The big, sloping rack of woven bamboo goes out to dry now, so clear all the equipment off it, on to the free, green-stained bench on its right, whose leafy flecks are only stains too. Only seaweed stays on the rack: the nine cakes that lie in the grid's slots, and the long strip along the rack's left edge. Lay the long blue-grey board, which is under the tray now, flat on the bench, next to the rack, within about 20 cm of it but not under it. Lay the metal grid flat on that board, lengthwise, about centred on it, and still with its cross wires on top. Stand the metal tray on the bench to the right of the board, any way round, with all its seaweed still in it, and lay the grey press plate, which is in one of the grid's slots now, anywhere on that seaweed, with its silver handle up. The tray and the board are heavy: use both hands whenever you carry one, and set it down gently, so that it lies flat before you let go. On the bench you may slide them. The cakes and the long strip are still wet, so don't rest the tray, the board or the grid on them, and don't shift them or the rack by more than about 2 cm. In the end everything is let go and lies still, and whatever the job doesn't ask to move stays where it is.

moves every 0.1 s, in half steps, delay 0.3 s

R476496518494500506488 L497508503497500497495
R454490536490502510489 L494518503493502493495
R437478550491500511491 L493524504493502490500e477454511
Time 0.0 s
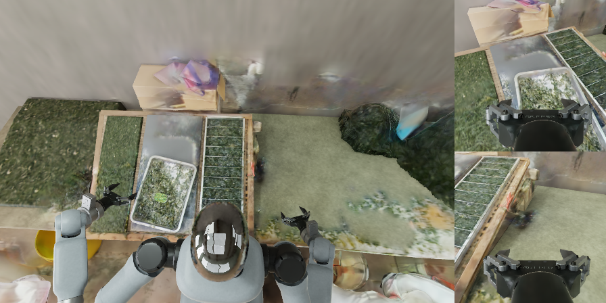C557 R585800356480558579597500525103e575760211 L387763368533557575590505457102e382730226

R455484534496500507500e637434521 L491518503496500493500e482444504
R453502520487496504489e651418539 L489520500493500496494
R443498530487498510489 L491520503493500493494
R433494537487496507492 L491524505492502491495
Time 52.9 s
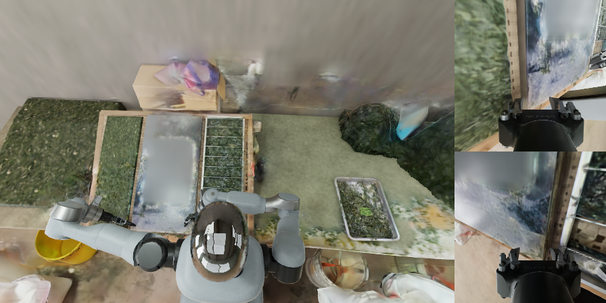C557 R452833339456587479587547512063e575767343 L375833341569572494569432474056e359708310

R479482495500500508500 L521492499500502494500
R477482497500500508500 L521492499
R477482497498500507500 L521492499499502493500
R477482497498500507500 L521492499499500493500
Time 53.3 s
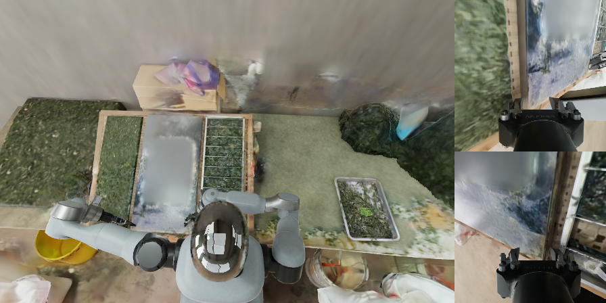C557 R452833339456587479588547512063e575767343 L375833341569572494569432474056e359708310

R479482495498500507500 L521492499
R479482495501500507500 L521492499
R479482495501500507500 L521494499
R479482495498500507500 L521494499
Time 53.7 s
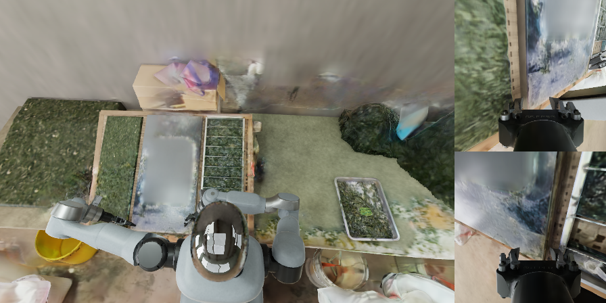C557 R452833339456587479587547512063e575767343 L375833341569572494568432474056e359708311

R477482497498500507508 L521492499
R477482497498500507500 L521492499
R479482495500498508500 L523494498
R479482495500498508500 L521492499
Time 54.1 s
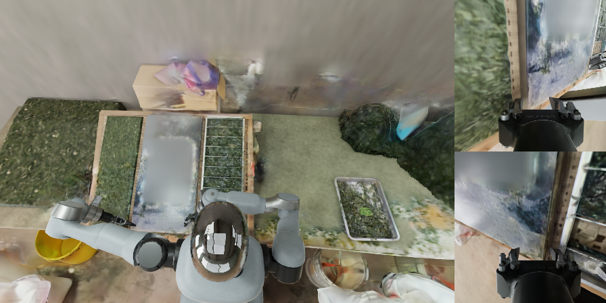C557 R452833339456587479588547512064e575767343 L375833341569572494568432474056e359708311

R479482495498500507500 L521492499
R477476494498500507500 L523488498
R476470492497500506500 L524484496497502494500
R476464490496500507500 L524480493497502494500
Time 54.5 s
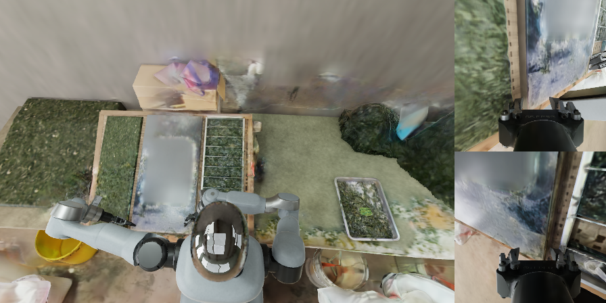C557 R452833339456587479587547513064e575767343 L375833341569572494568432474056e359708310

R476462487497500508500 L521480491497500494500
R476464484497500508500 L523482489497500491500
R478464483497500508500e494510494 L524484488497500491500
R478464485497500508500e493510493 L523482489499502493500
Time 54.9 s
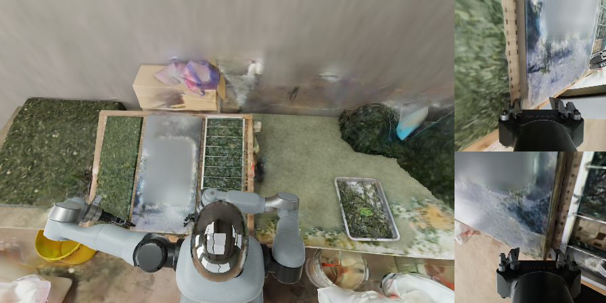C557 R452831338456587478588547511064e574767344 L375832340569572493569432475056e358707308

R476466487497500508500 L523482492499500493500
R476470487497500508500 L524486491497500494500
R478474485497498508500 L523488489499500493500e501490507
R478478480498498507500 L523494484499502493500e501494507
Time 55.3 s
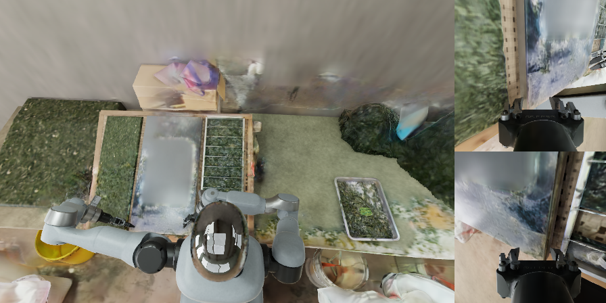C557 R452829336456587477588547511064e574768343 L375830338569572492569432475056e358706305

R476482475500500508500 L523496478499502493500
R477488470500500508500 L523500475499502493500
R477492470500498508500 L523504475499500493500
R479494473500498508500 L524506479500500492500
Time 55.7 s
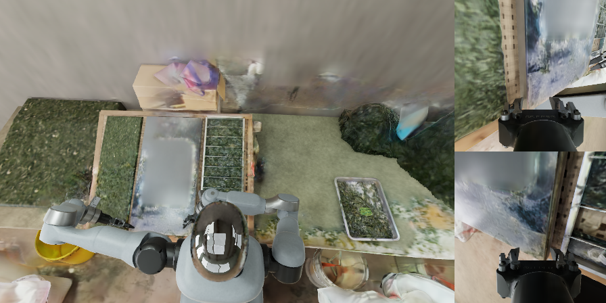C557 R452828334456587476588547510064e574768342 L374830336569572492569432476056e358705305

R481496474500500508500 L524506479500500492500
R478494480500500508500 L523500486502500493500e500502500
R478490483498500507500 L523496492502500493500e501500504
R485496490501500507500 L517498498502502493500
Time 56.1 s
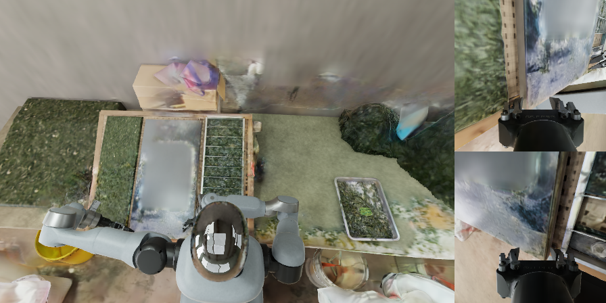C557 R452831330456587477588547511064e574770341 L374832332569572492569432476057e357706303

R490502496501500507500 L514502503502502493500
R493502496501500507500 L511498506502498493500
R497504497 L507498504500498494500
R500504497 L503500506e508500534
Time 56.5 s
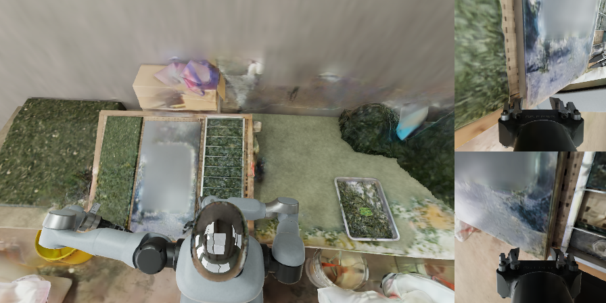C557 R451833329455587478587548512064e575771340 L374834330569572492569432474057e357707302

R504506499 L500500503
R504506499 L500500503
R506504497 L497498503
R507500496 L491496503
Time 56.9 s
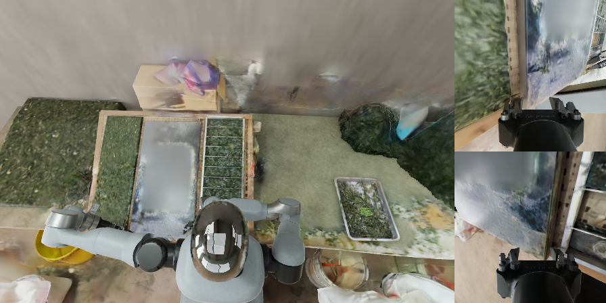C557 R451833329453586479586550512064e577771339 L374835330571570493567430475056e357709304

R507498496 L490494501
R507498496 L490496504
R506498497 L494498503
R504500499
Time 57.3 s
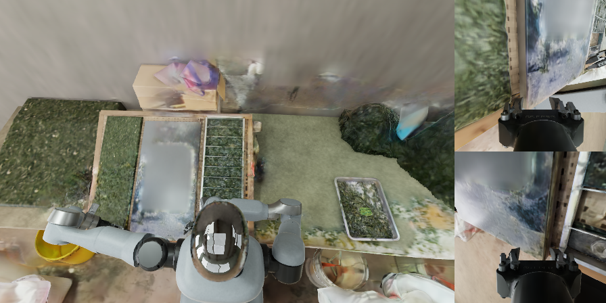C557 R452833329452585479586550512062e578771338 L373834330571570493566429475055e358709306

hold
hold
hold
hold
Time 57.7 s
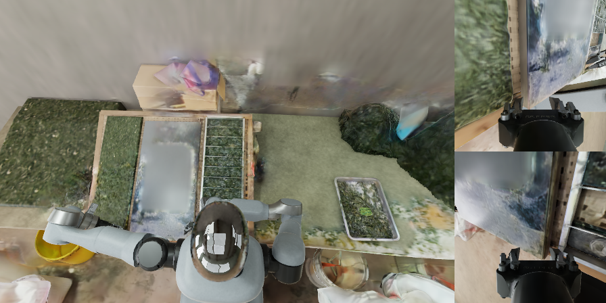C557 R453833328452585479585551512062e578771338 L372834330571570493566430475055e358709306

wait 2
R503502500 L500502500
R503504500 L500504500
R499506501 L503506500
R494508503 L504508502
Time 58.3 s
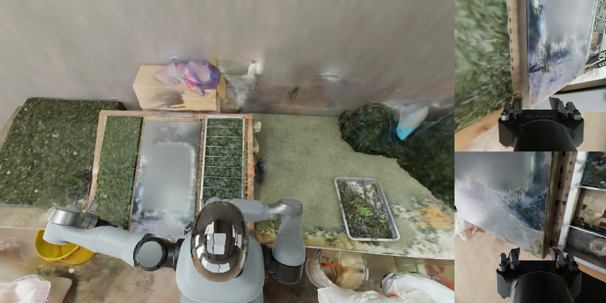C557 R453833328453585479586551512062e578771338 L372834331571570493566430475055e358709306

R493506504 L507506502
R492502500 L506504500
R493500498 L506500500
R494500500 L503502497
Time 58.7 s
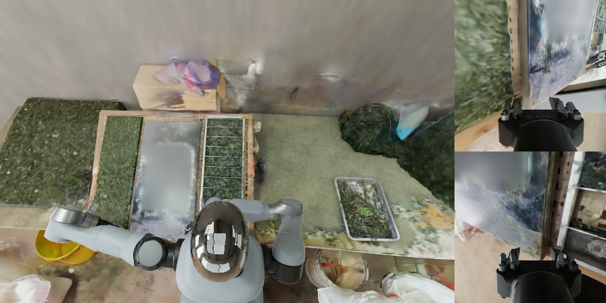C557 R453834329453586479586550511062e579771338 L373835331571570493566430475055e358710308

R494500500 L504502496
R493500498 L504500496
R493498498 L506500494
R493498498 L507500496
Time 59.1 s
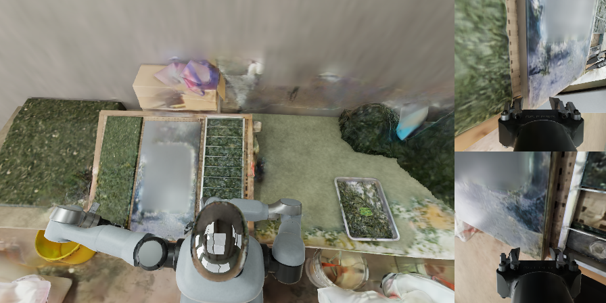C557 R452834329453586479586550512062e578771338 L374835332571570493566430474055e358709308

R493496498 L509500495
R493496498 L509498495
R493494498 L511498495
R490494498 L511498495e500498500
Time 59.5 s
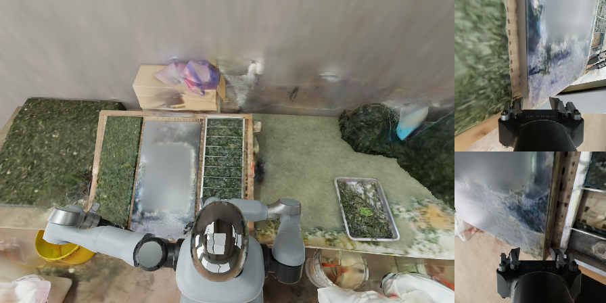C557 R452834329453586479586550512062e577771338 L374835331571570493567430474055e358709306

R489492497 L514498495e500496503
R486490497 L516496493
R486490497 L517496492
R485488495 L519496493
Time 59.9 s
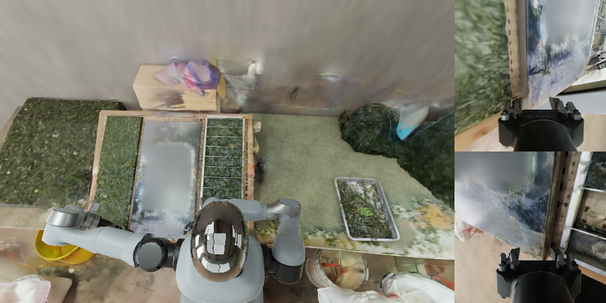C557 R452834329454586479586549512062e577771338 L374835331570571494568431475055e357709305

R483488497 L521494493
R482486495 L521494493
R480486497 L524494493500500494500
R479484495 L524494493499500493500
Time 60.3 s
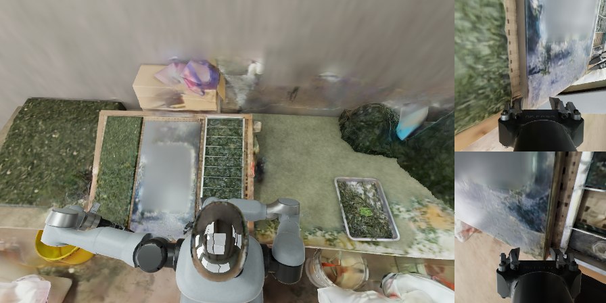C557 R452834329454587479587548512063e576772339 L374835331569572493568432474055e357708304

R480484497 L524494493499500493500
R480484497 L524494493499500493500
R480484497 L524494493499500493500e501498504
R480484497 L524494493499500493500e501498507
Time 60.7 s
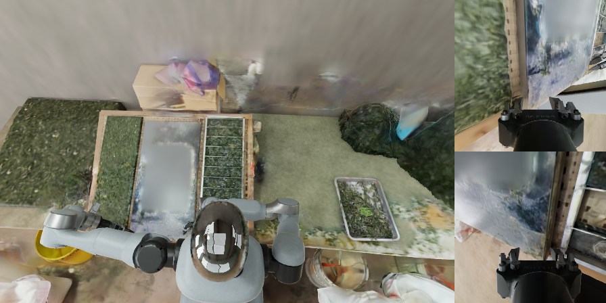C557 R451834329455587479587548512064e575772339 L374835331569572494569432474056e357708303

R480484497 L524494493499500493500
R480484497 L524494493499502493500
R480484497 L524494493499502493500
R480484497 L524494493499500493500
